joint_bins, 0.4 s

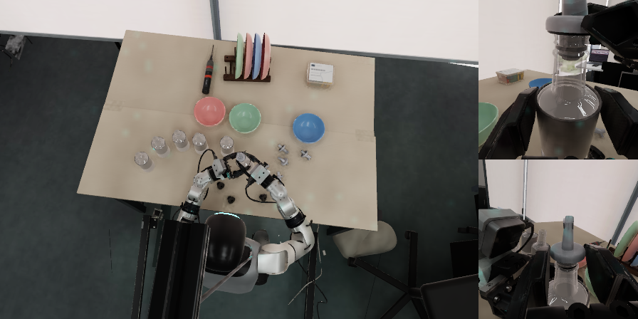R joints -37 -38 17 -27 40 24 12, 321 -1 217, 57 82 4, 81 -57 17, 32. L joints -27 12 -5 -4 -20 9 -42, 332 -9 161, 50 -84 19, -86 -51 3, 53. Camera -32 -43 1367, 29 4 -96, 15 -99 0

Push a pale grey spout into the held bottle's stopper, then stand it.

128 128 128 128 127 125 127 72 128 128 128 128 128 129 128 131
